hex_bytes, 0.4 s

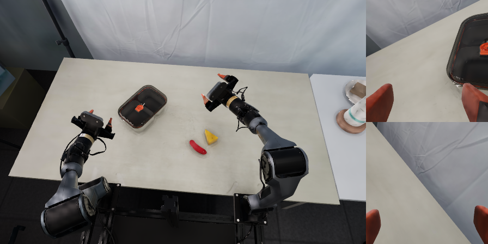R 128 733 570, -47 33 82, 64 -51 57, 99. L -329 784 449, 10 40 91, 88 39 -26, 73. Camera 957, 1 88 48, 100 -1 0

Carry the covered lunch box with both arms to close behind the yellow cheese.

8A073FD0DA03AA34640006FF91F8D959A776775471
